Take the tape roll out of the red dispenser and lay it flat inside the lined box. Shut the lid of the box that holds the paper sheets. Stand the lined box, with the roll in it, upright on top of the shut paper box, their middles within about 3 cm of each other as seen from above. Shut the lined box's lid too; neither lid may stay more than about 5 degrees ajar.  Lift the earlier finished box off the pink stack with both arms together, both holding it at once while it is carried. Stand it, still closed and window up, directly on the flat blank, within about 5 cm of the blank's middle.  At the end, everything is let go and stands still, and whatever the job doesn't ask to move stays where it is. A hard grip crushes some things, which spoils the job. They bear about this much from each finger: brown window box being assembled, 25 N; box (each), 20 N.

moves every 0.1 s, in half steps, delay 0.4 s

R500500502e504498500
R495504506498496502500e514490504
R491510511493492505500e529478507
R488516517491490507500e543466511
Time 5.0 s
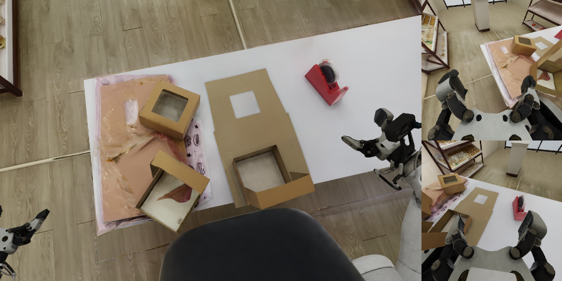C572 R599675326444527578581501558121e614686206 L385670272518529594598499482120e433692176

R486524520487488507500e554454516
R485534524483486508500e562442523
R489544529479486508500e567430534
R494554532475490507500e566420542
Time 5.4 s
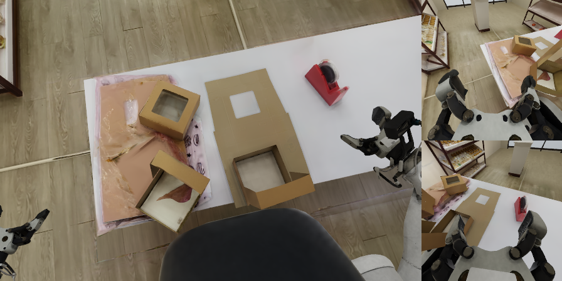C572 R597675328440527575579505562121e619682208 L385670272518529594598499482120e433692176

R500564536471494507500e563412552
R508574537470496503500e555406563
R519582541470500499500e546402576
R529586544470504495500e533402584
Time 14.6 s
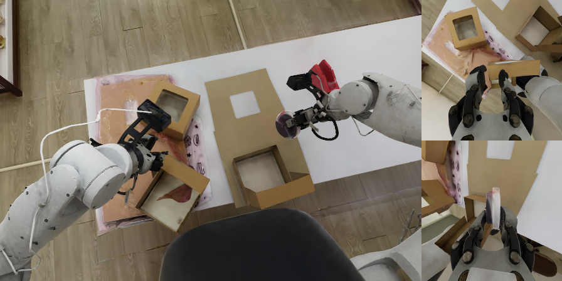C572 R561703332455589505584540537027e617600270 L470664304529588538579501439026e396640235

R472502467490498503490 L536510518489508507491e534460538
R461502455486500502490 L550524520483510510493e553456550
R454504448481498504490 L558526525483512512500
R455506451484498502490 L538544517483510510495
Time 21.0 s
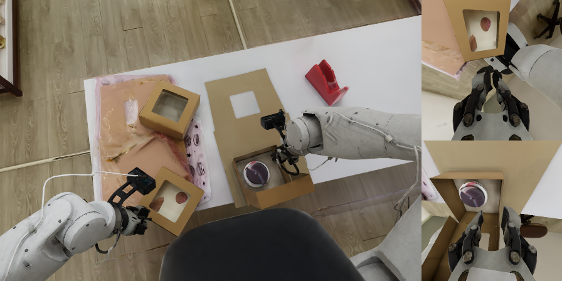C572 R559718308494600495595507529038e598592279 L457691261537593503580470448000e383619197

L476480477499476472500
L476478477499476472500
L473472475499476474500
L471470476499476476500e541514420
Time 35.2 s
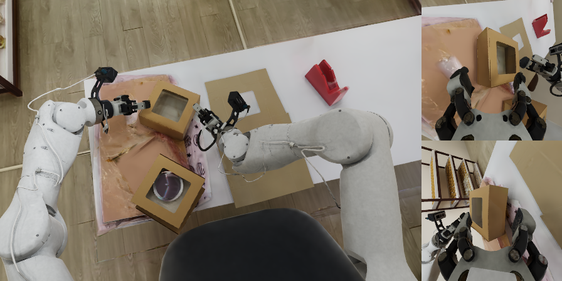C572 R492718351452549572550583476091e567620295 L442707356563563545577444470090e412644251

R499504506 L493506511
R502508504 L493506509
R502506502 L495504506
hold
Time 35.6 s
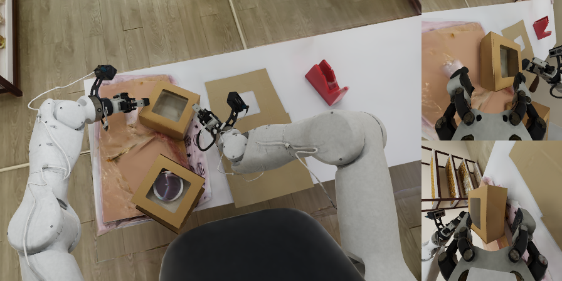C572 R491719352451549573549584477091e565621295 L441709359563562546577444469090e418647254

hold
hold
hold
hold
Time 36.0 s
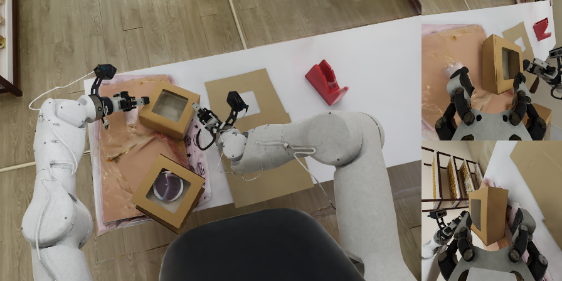C572 R491719352451548573549584477091e564621295 L441709360563562546577444470090e422647257

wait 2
Le500488504
Le503478508
L491510495499502508500e509472513
L491512495499502508500e514472516
L492502499e518472516
L491490507
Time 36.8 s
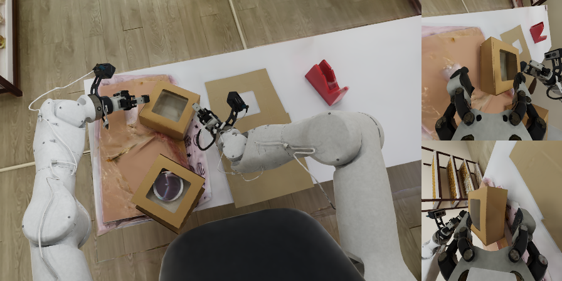C572 R491720352452549573550584477091e564621295 L441708360565560547576442470090e422646257

L487488509e513480512
L491484511e513482510
L489490507
L487488509
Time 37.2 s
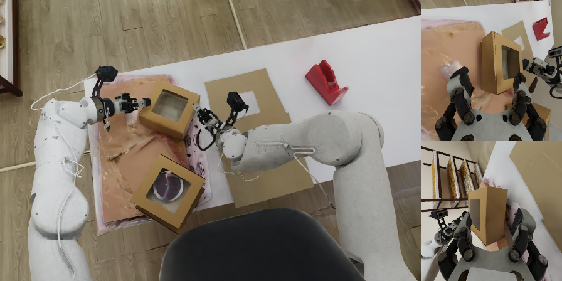C572 R491720352452549573550584477091e564621295 L442712358564563545577443470090e423643258

L490482513
L490482513
L493486509
L495492506
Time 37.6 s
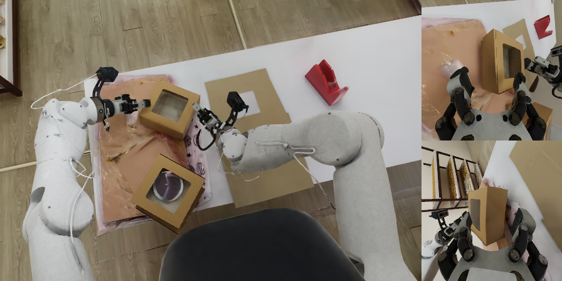C572 R491720352452549573550584477091e564621295 L442712358564563544577444470090e424642259

L500496502
hold
hold
hold
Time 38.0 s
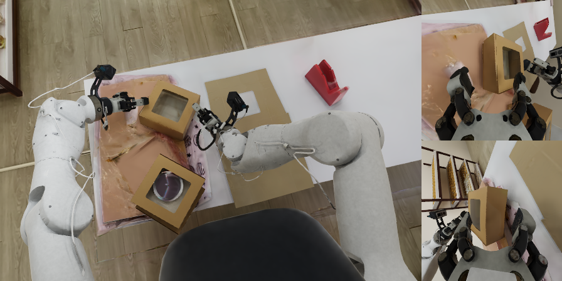C572 R491720352452549573550584477091e564621295 L440709360563562546577444470090e424641259

hold
hold
hold
hold
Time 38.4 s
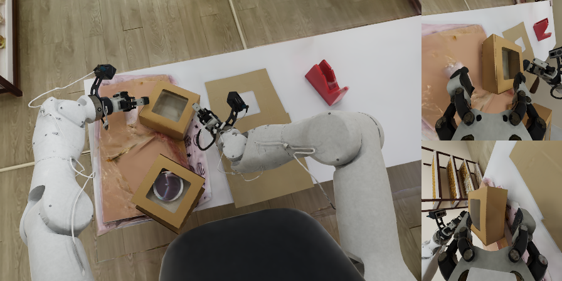C572 R491720352452549573550584477091e563623295 L441709360563562547577444470090e424641260

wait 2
R477516509502498502500 L518520500
R454534517 L538542500502500502500
R465528510 L535538496
R461516508 L539530492
R452512517e455520491 L546528499
R459506509e457510491 L541522497
R475504505 L527514493
R485504508 L517512492
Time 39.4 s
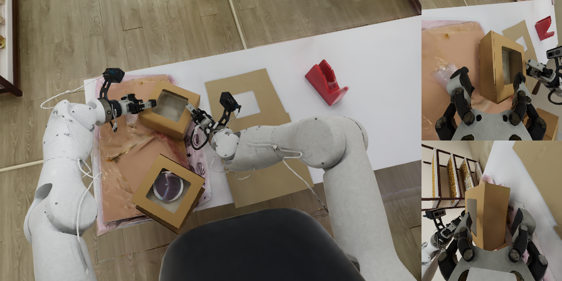C572 R485725355451548573549584478091e558628295 L446715360562562548578445469090e426641260

R487506505502500500495 L511512493498500502495
R492506501502498500495 L502510496498500502495
R492504497500498500494e484498496 L504508496498502500494
R493500495500498502494e486494496 L509508495500502500494
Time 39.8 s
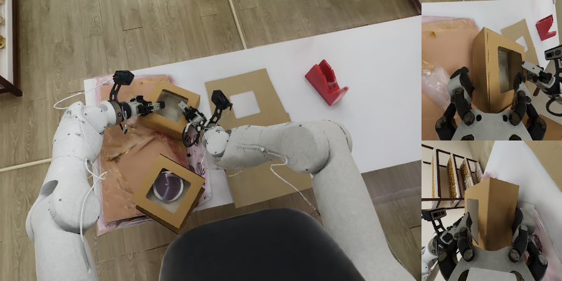C572 R478726357451548573549584478091e553630294 L453718360562562548578445469090e427641261

R493498495500498500495 L509506495500500498494
R493498495500498500495 L511504493498502498494
R492498497500498502507 L511504493498502500494
R493498495 L513504495498502500494
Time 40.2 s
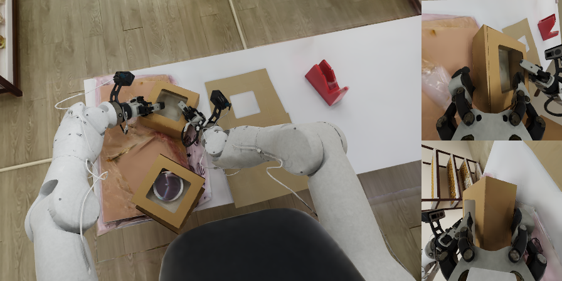C572 R478727358451547574549584479087e551631293 L452719360561563548579446470084e427640261

R493498495 L513504495498502498494
R493498495 L513504495498502498495
R493498495 L513504495498502498495
R493490495 L513496495498502498507
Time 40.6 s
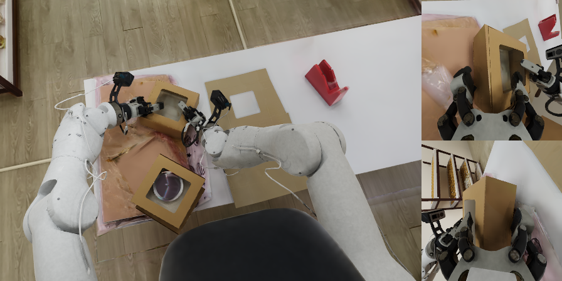C572 R478727358451547574549584479087e550631293 L451719360561563549579446470080e426640261

R492484497 L512490497
R492470497 L510476497
R492456499 L510462499
R492450499e494452495 L510454499
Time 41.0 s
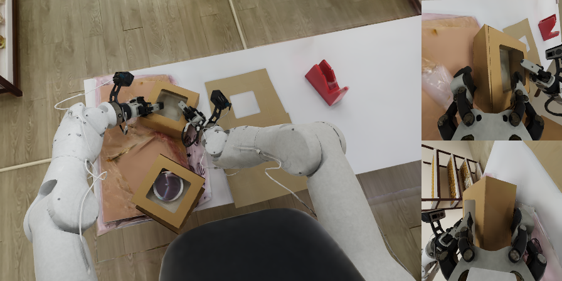C572 R478727358451547573549584479087e551630293 L451719359561563548579446470079e426639261

R492448499e493452493 L510454499e479460494
R490466499 L510472499e485480494
R494482503 L512488499
R496492502 L508500497
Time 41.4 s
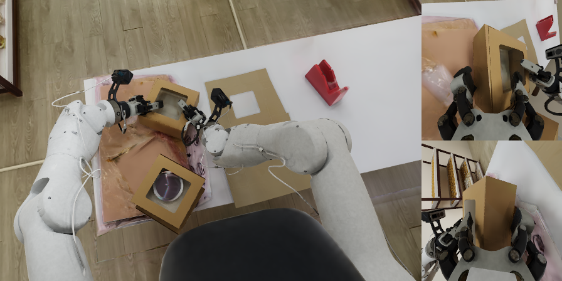C572 R479721357451548573549584478087e551626293 L452713359561563548579446470079e424634261

R496492502 L506504497
R496494502 L506502497
R496494502 L506502497
R498494502 L506502499
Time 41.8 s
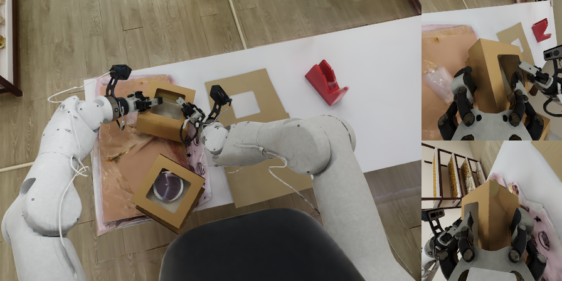C572 R478718357450547573549584479085e551621292 L452709360562562548578446470078e422630260

R498494502 L506500499
R496494502 L506500499
R498496502 L506500499
R498496502 L506500499
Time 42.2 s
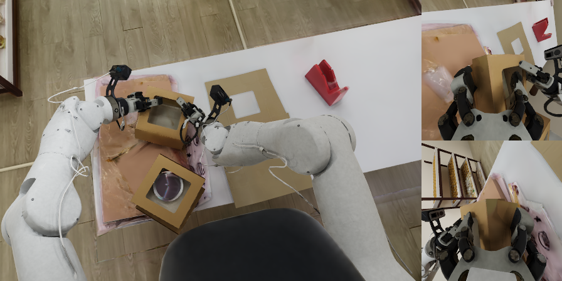C572 R478718357450547573549584479085e550622292 L452709359562563548578446470078e422631260

R498496502 L506500499
R498496502 L506500499
R498496502 L506500499
R498496502 L506500499
R498514502 L506520499
R498534502 L506538499
R498536500 L506542497
R498526500 L508532497
R498522500 L508524497
R498522498e483514494 L509524495
R500514496498500500514e485502494 L507516495500502500514
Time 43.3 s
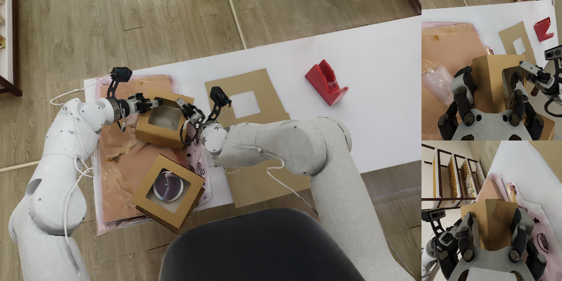C572 R478722357451547573549585479085e549625292 L452714360562562548578446470078e424635260

R503506494498498498506 L505508494500502500505
R508502497500498498508 L498500498500502500506
R516502500 L492496501
R526498499500498498508 L483490506500496500508
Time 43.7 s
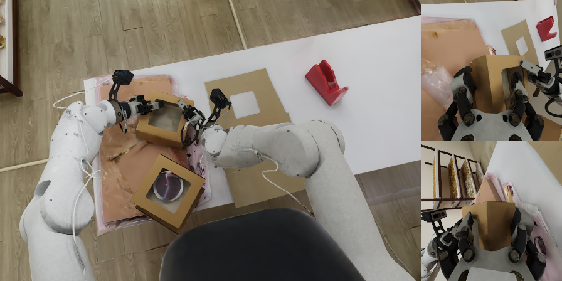C572 R477725357450547573548585478089e548627292 L452717360562562548578446470082e425639260

R539496496500496498505 L475484509500494500506
R542496487502492498500 L465478508502492502500
R535498480502488498500 L463478506502490502500
R530502481500490498500 L468482502500490502500
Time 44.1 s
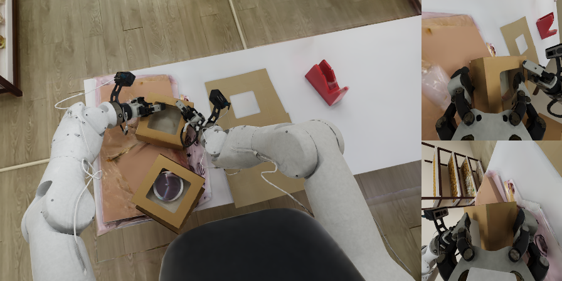C572 R478724356448546572548585480099e548626292 L453718359563562547578445469090e424638260

R526502485500494498495e500484498 L474488499500490502500
R522504486500494496495e498488498 L476488495500490502500
R517504488500494496495 L478490495500492502500
R517502490500496498500 L480490498502492502500e477482487
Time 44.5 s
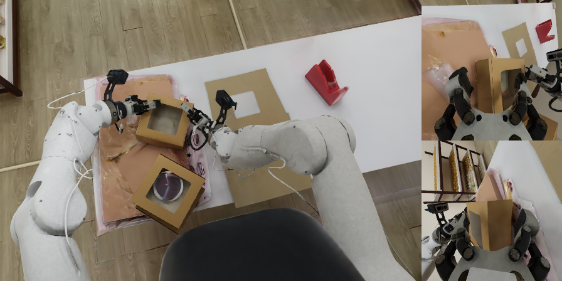C572 R482722353442545568549586485101e551622292 L448714359560562550579445474093e422634259

R517504490500496498500 L480492498502492502500e477484487
R517506490 L484486498500492498500
R517506494500498498500 L484488498500492500500
R514506498 L488492503
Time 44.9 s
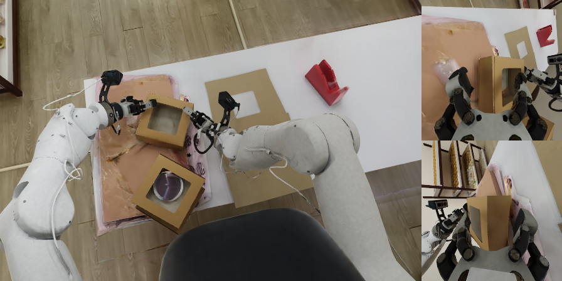C572 R484721350439544566549586488096e551620292 L445713358556563553581446478093e418630258

R514506502 L490496503
R512506501 L490500503
R512506503 L490500503
R512506501 L490498503
